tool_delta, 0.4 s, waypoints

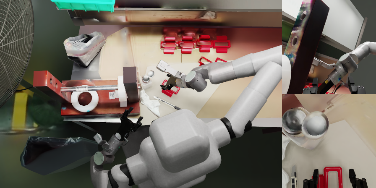R 131 1321 368, -43 86 26, 52 1 86, 59. L -26 1147 166, 56 -40 73, 63 -36 -69, 59. Camera 1379, 0 98 22, 100 0 0

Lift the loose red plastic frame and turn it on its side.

R485498539500500500499 L500500500500500500499
